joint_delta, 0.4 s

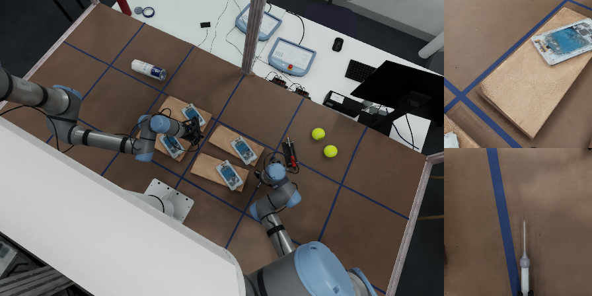R joints 38 -86 100 -64 115 72, 404 -408 14, 0 0 -100, -17 -98 0, 7. L joints -24 -126 -89 -128 -93 -28, 445 -1 89, 33 -41 -85, -78 -63 0, 0. Camera 143 -292 1247, 25 13 -96, 48 -88 0

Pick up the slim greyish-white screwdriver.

R518490549456511485493 L500500500500500500501
